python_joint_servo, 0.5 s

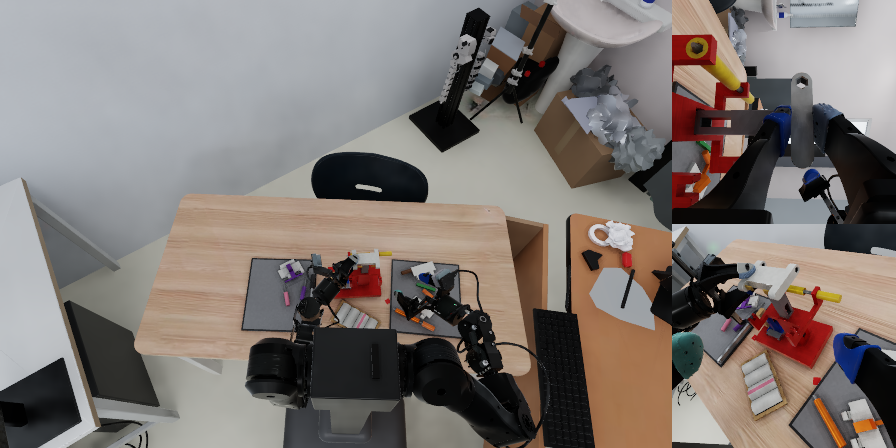R joints -31 49 16 113 65 32 -22, 245 -157 247, 64 68 -36, 58 -74 -36, 93. L joints 1 3 7 83 -86 -11 30, 337 -9 195, 76 -65 0, 0 0 100, 14. Camera -111 17 1246, 47 2 -88, 2 -100 -2
right.servo_j([-0.548, 0.857, 0.278, 1.966, 1.143, 0.565, -0.380])
right.gripper.move(0.093)
left.servo_j([0.015, 0.055, 0.130, 1.447, -1.503, -0.186, 0.523])
left.gripper.move(0.014)

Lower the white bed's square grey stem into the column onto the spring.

right.gripper.move(0.095)
left.servo_j([0.010, 0.055, 0.128, 1.416, -1.504, -0.211, 0.518])
left.gripper.move(0.000)
